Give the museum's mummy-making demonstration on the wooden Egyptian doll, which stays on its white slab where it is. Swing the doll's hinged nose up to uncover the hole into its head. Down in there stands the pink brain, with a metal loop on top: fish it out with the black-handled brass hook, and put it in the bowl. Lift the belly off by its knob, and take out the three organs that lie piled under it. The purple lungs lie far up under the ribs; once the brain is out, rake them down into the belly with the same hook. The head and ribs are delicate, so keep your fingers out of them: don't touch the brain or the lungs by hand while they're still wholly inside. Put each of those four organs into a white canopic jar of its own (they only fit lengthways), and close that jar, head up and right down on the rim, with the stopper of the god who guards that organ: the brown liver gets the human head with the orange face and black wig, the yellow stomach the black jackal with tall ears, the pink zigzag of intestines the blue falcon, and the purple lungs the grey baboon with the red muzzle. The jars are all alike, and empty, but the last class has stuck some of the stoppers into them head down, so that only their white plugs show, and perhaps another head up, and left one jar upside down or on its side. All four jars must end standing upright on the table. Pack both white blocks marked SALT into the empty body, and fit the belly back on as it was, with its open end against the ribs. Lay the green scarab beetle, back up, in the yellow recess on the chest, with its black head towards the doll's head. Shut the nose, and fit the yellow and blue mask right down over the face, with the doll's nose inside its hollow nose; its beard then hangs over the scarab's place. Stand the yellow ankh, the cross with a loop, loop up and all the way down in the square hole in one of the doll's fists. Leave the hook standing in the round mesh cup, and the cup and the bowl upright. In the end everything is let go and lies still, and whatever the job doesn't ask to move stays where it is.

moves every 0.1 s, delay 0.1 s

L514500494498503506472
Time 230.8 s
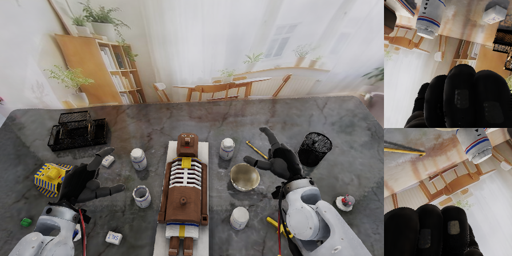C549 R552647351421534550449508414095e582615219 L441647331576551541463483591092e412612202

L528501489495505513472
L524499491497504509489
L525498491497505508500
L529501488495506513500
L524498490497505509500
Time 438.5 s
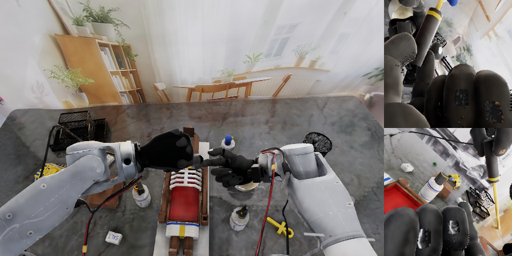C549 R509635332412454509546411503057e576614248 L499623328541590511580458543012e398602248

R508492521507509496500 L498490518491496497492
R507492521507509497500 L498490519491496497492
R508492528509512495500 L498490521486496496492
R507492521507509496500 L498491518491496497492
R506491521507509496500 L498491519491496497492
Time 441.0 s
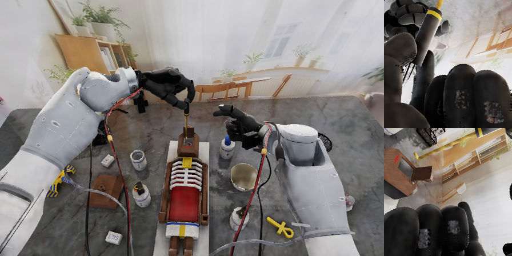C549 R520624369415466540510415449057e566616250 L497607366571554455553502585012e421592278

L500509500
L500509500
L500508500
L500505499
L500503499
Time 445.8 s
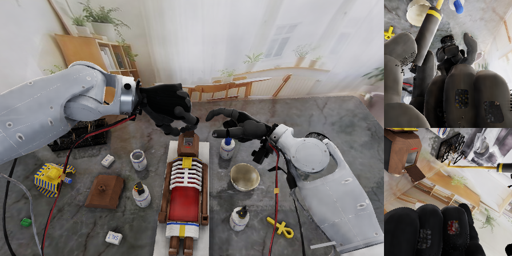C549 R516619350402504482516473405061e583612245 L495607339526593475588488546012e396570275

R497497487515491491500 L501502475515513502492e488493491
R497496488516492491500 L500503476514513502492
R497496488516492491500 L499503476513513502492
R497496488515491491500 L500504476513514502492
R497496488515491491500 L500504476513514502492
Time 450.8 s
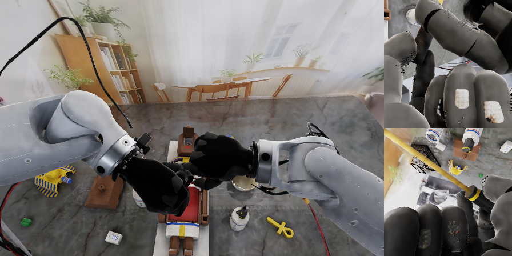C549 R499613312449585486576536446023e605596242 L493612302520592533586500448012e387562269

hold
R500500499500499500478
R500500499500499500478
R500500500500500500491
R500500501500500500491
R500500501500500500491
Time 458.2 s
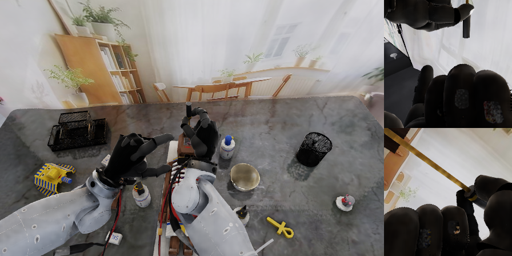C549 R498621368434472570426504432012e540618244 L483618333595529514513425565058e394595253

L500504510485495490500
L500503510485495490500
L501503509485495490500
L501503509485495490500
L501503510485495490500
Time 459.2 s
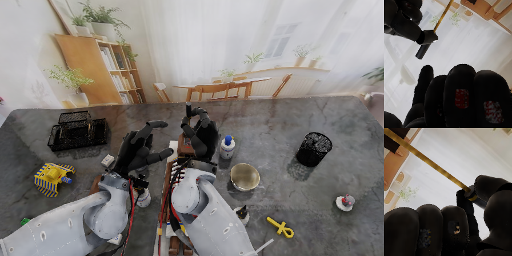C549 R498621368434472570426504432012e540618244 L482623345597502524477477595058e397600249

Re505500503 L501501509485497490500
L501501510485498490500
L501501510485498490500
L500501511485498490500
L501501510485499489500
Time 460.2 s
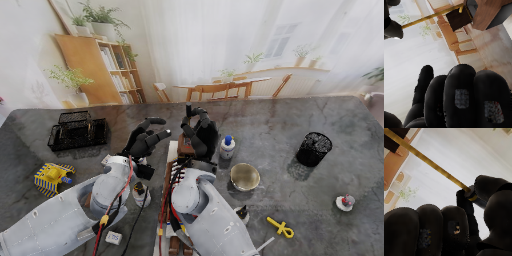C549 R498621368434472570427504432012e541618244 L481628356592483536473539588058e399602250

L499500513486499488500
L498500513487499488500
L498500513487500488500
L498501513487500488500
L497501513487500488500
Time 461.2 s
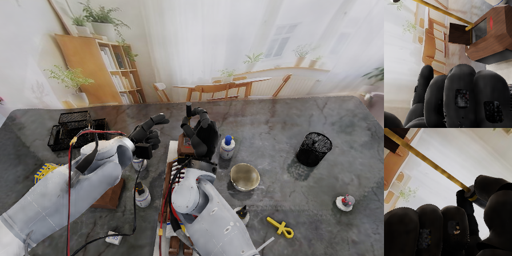C549 R498621368434472570426504432012e541618244 L480631367579464549503583556058e404603255

L498501509492501491500
L498501509493500492500
L498500509494500492500
L499500508493501491500
L498500507495500493500
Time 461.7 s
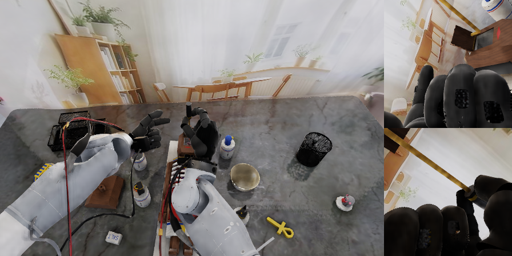C549 R498621368434472570426504432012e541618244 L479632371573458554519588543058e408604257

L499499504
hold
hold
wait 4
R501505500
R502511500498500501491
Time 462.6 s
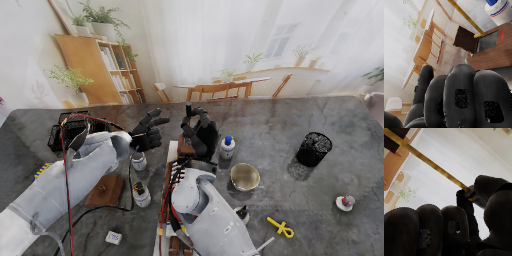C549 R498622368434472570426504432012e541618245 L479632373570456556524589539058e409604258

R502517500
R501518500
R500520500
R499519501
R499516501
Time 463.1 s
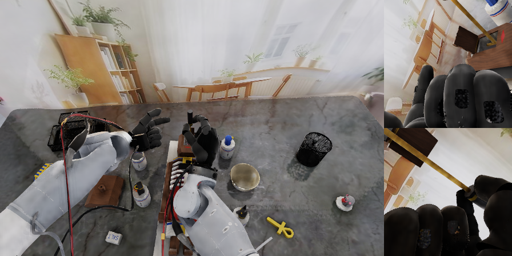C549 R499629367434473570426502432012e540617246 L479632373570456556524589539058e409604258

R499513501
R499507504
R498503506
R497499508
R497498508
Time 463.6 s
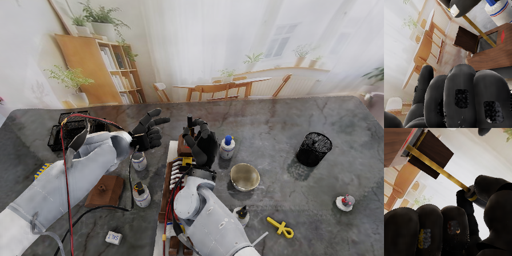C549 R499635369434473570427502432012e538616250 L479632373570456556524589539058e409604258

R498494505
R499491502
R499490499
R500492497
R500493494e509505493
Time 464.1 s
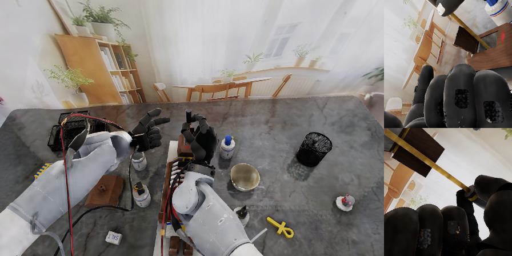C549 R498631371434473570426502432012e538615251 L479632373570456556524589539058e409604258

R499493491e509505491
R497491491
R497490492
R499487494
R499485496
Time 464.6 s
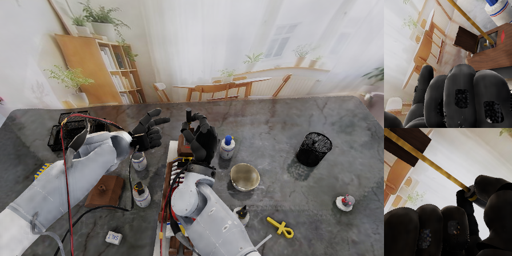C549 R498627368435473571426502433012e541617247 L479632373570456556524589539058e409604258

R499481497
R498477498
R499475499
R499474499
R499474499
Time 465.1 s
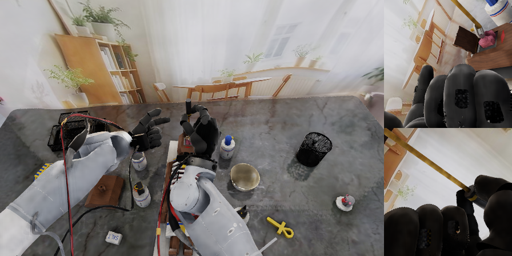C549 R498618367435473571426502433012e543619243 L479632373570456556524589539058e409604258

R498474498
R499485498
R499495499
hold
hold
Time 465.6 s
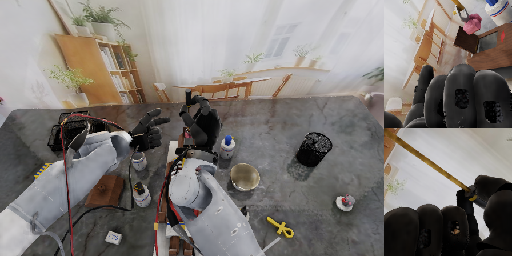C549 R498609367435473571426502433012e544619242 L479632373570456556524589539058e409604258

hold
R512500492500498500491
R526500485500496500491
R523501488
R523500488500498500491
R526498484500496500491
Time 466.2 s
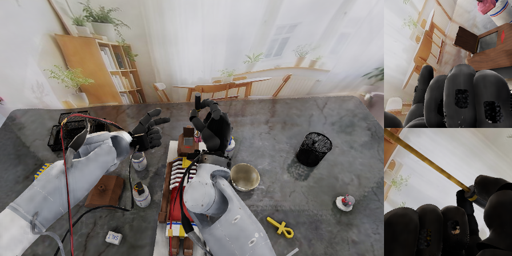C549 R505609362432473568429502429012e552621237 L479632373570456556524589539058e409604258

R523500488
R522500488500497500491
R526499484500496501491
R523500488
R522500488500497500491
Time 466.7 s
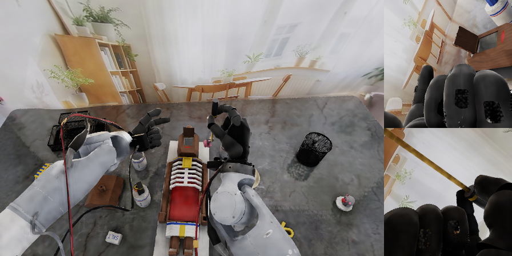C549 R516609356428473564433502425012e563621229 L479632373570456556524589539058e409604258

R527499484500495500491
R523500489
R521502488500498499492
R525503484500496500492
R531512483500496500492
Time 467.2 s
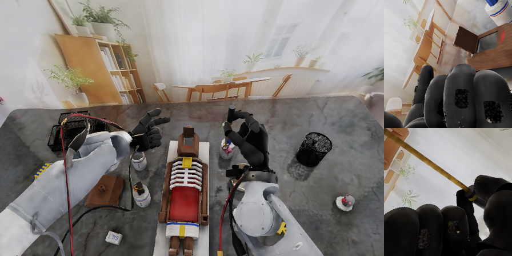C549 R527609350424473559438502421012e573619222 L479632373570456556524589539058e409604258

R528518485500496500492
R525526487499496499492
R524528488499496499492
R516519492
R513517494500498499492
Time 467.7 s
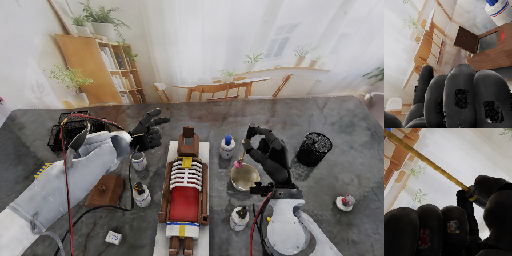C549 R539618343420473553444502417012e582615216 L479632373570456556524589539058e409604258

R511515494500497500492
R513517495
R509512496
R506511497500499500492
R505509499
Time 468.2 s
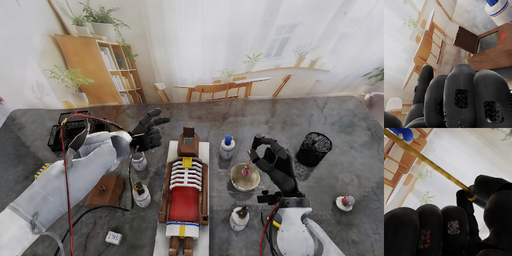C549 R543624340418473551447502415012e585614215 L479632373570456556524589539058e409604258

R504508500
R502507500
R501507499
R501507499
R501506499
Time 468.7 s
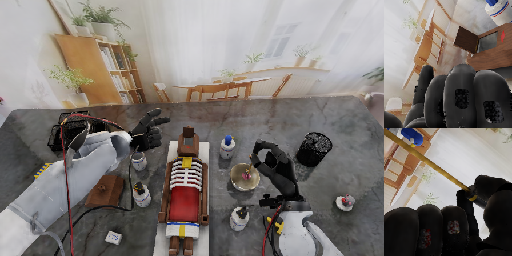C549 R545629340417474550448502415012e584614216 L479632373570456556524589539058e409604258

R500503500
hold
hold
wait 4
R500508500
R500516500
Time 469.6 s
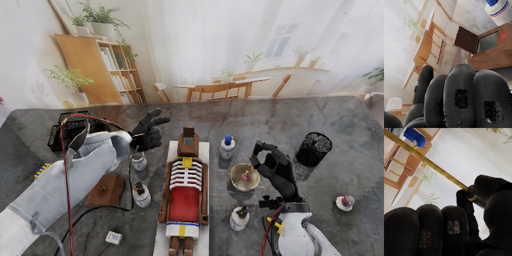C549 R545631340418473550448502415012e584614216 L479632373570456556524589539058e409604258

R500521501
R500520501
R501516501
R501513501
R501509500
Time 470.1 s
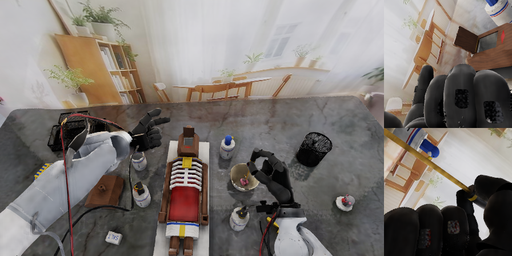C549 R545639340417473550448502415012e581616219 L479632373570456556524589539058e409604258

R501507498
R502504496
R504501494
R504499493
R505497493
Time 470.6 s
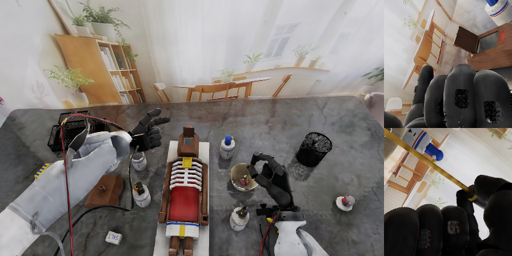C549 R545641338417473550448502415012e581616219 L479632373570456556524589539058e409604258

R504492496
R504488499
R502481500
R501477500
R501472499
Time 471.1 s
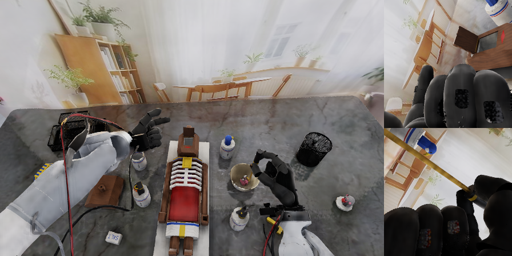C549 R546635337418473550448502415012e584614216 L479632373570456556524589539058e409604258

R501469499
R501480499
R501493499
hold
hold
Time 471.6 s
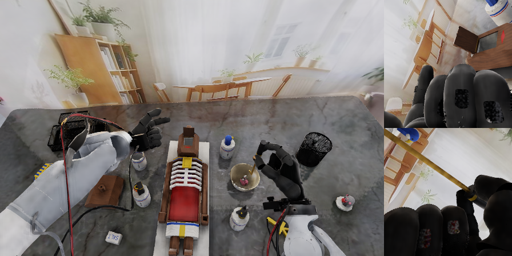C549 R546626337418473550448502415012e587612213 L479632373570456556524589539058e408603258

hold
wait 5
R500495500 L494499488500508502500
R499490500 L487498476499515503500
R498488499 L480499473499517504500
R498489499501498499492 L482499471500517504500
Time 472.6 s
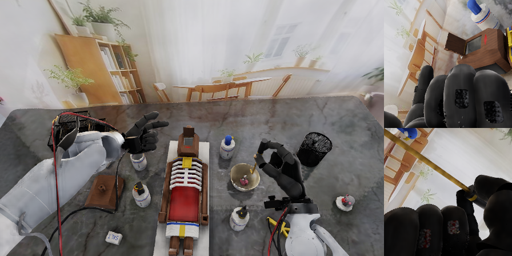C549 R546625337418473550448502415012e587612212 L477631368576457548527589536058e404601258

R495495495502494496492 L482499471500517504500
R492500492503491493492 L482500471499518504500
R488505490504488489492 L481500472499518504500
R486508489504486488492 L480501473499517504500
R486509489505485488492 L487501485499509503500
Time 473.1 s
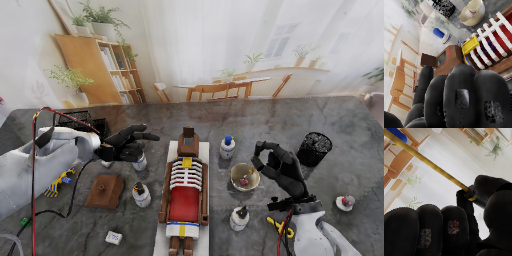C549 R542623333409481536461512408012e593609214 L468630351591462518533591524058e393592256

R486509488505485488492 L494501498
R487509489504486487492
R486508489504486487492
R486508489505485488492
R486508489505485488492
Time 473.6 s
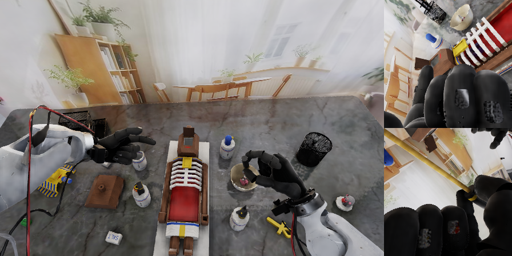C549 R535627327401499513487524404012e598605218 L466630349592464513533592522058e391589257

R486508490505486488492
R486507489505485488492
R486507489505485488492
R486507490505485488492
R486507490505485488492
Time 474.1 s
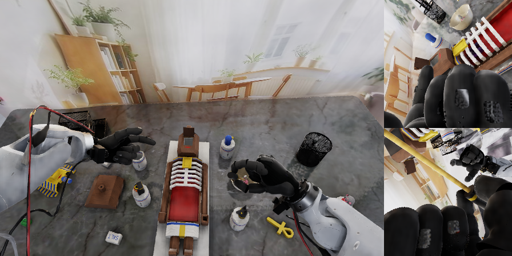C549 R528631321403520487519532407012e601603225 L466630349592464514532592522058e391589257

R486506490505486488492e509490520
R486506490505486488492e509488521
R485506488505485487492
R484506488505484488492
R484505489505484488492
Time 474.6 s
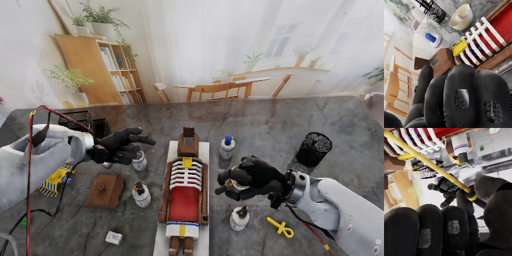C549 R521635315416543465549531419012e604599234 L466630349592464514532592522058e391589257

R484505490505485488492e503490523
R484504490506485489492e503488525
R485506489506485488492
R484506489505485488492
R483504488505484488492
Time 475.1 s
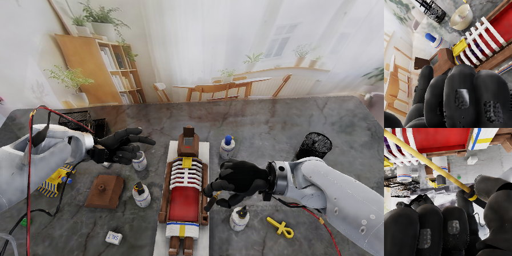C549 R514639309440562451575523438012e604596245 L466630349592464514532592522058e391589257

R482504488505484488492e496489528
R482504489505485489492e496486530
R484505489506484488492
R484505489506484488492
R482504488505484489492
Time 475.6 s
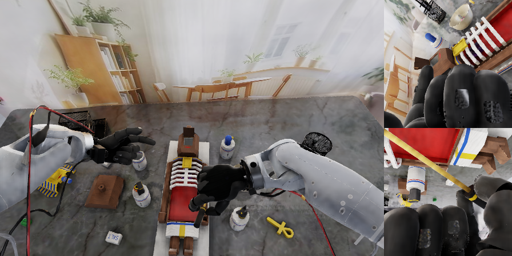C549 R506643302473578444593507464012e601592258 L466630349592464514532592522058e391589257

R482505488505484489492e486486532
R482505488505484488492e485483534
R484506489506484487492
R483506489506484488492
R485509490504487491492e479488526
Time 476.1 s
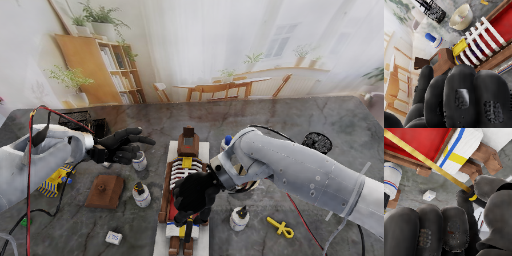C549 R498647296505585448599488490012e593588271 L466630349592464514532592522058e391589257

R490512494503491493492e483488521
R496511498502495495492
R498510499501498498492
R499510500
R499510498e497489509
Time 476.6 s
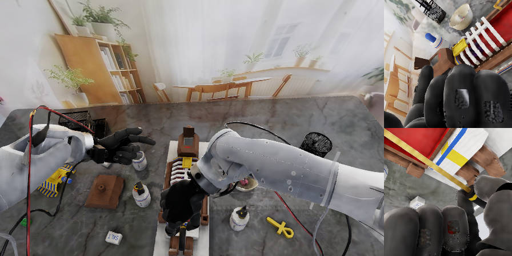C549 R495652294518586453598480500012e587584278 L466630349592464514532592522058e391589257

R499508499e497485511
R503509502
R501508501
R499508499e495492508
R499505499e495487510
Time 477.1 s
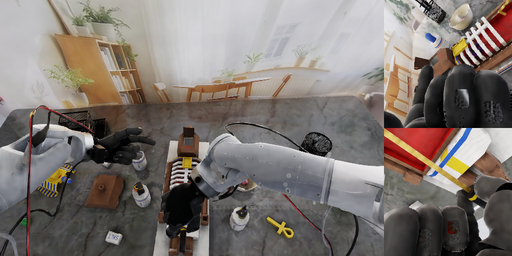C549 R495656294517586452598480500012e586582280 L466630349592464514532592522058e391589257

R501502501
hold
hold
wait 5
R501504507499499494492
R501507514499498488492
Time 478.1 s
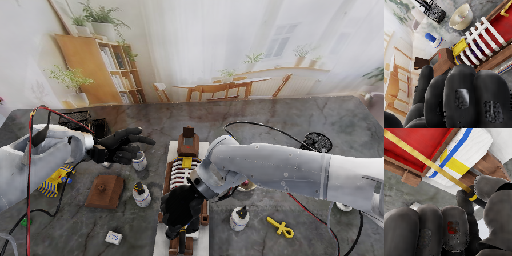C549 R495657294519586452598478500012e584578283 L466630349592464514532592522058e391589257

R501506521500499491492
R501503523501499495492e480484515
R503503524e483482513
R503502526503500498492
R504505523505500499492
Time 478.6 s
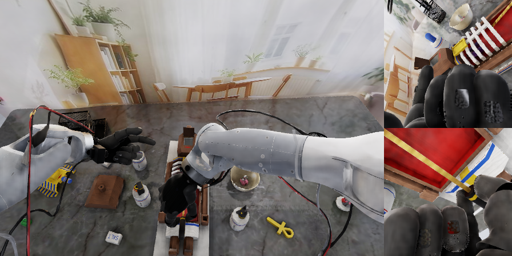C549 R495659303528583452595469502012e574573289 L466630349592464514532592522058e391589257

R502505518505500500492
R500504513504500500492e492487507
R500502507e492484508
R504502508503499498492
R503503508503500499492
